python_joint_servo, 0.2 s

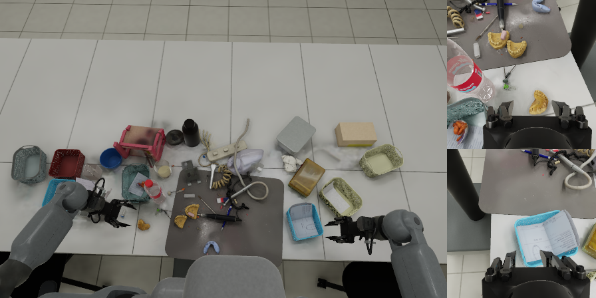R joints 22 -20 -64 108 24 3 -77, 273 -414 159, 7 43 -90, 100 -3 6, 42. L joints 116 1 -63 -99 -21 -15 66, 321 364 102, -4 -50 -86, -97 21 -8, 66. Camera 73 -24 1303, 43 1 -90, 3 -100 0
right.servo_j([0.381, -0.346, -1.117, 1.888, 0.413, 0.060, -1.345])
right.gripper.move(0.042)
left.servo_j([2.018, 0.021, -1.107, -1.728, -0.360, -0.255, 1.151])
left.gripper.move(0.066)

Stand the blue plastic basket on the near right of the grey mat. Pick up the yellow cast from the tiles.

right.servo_j([0.354, -0.237, -1.119, 1.885, 0.319, 0.111, -1.381])
right.gripper.move(0.032)
left.servo_j([2.080, 0.220, -1.079, -1.650, -0.353, -0.404, 1.149])
left.gripper.move(0.060)
